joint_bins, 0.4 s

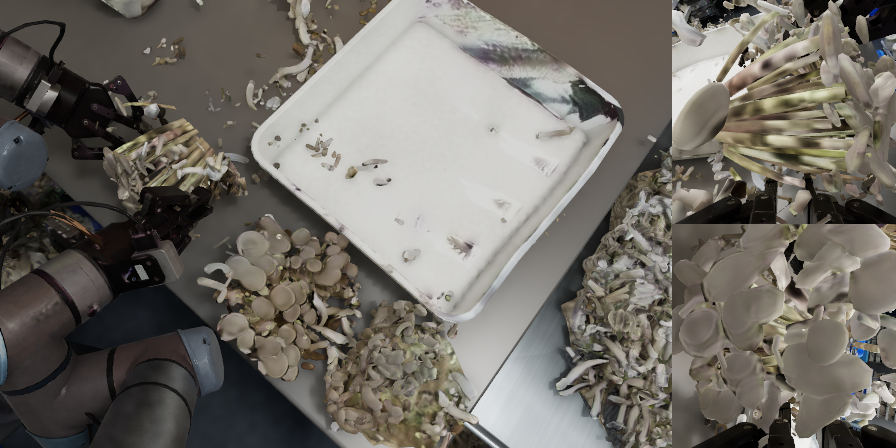R joints 150 -58 114 -196 -134 113, 371 236 158, 88 13 -47, 44 20 88, 21. L joints 111 -87 141 -153 -137 -73, 375 386 112, 37 -63 -68, -92 -15 -36, 22. Camera 328 -80 808, 22 25 -94, 72 -69 -1

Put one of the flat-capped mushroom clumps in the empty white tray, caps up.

103 86 130 174 159 125 61 97 104 100 168 144 86 62
